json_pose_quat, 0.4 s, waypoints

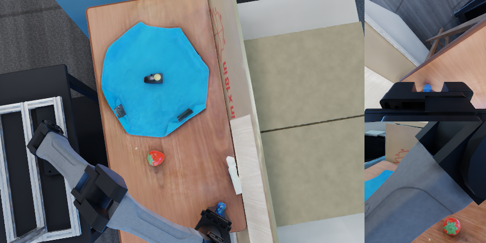R 417 -261 20, 16 10 -98, -76 65 -6, 18. Camera 347 -86 1052, 1 7 -100, 99 -16 0
{"arm": {"position": [0.417, -0.261, 0.020], "rotation": [0.096, -0.419, 0.903, 0.010], "gripper": 0.018}}

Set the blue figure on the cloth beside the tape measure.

{"arm": {"position": [0.418, -0.256, 0.045], "rotation": [0.108, -0.436, 0.893, -0.014], "gripper": 0.000}}
